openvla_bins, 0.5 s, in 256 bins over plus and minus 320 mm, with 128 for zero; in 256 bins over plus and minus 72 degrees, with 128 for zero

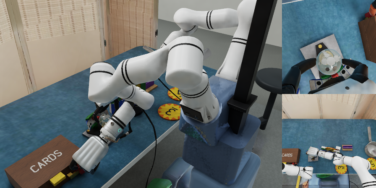R -147 104 1064, -5 97 24, -83 9 -55, 53, tips 1 87 130, -11 133 158, -18 81 95, -35 85 84, -51 84 72. L -214 250 921, -49 51 71, -59 41 -69, 28, tips 1 91 124, 20 117 157, 26 76 99, 42 76 86, 54 81 69. Camera 762, 0 -84 -55

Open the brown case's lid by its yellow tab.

127 106 122 129 130 132 10 128 128 128 128 128 128 128 128 128 128 128 128 128 128 128 132 127 107 129 128 133 151 128 126 131 128 132 129 128 128 128 128 128 128 128 128 128
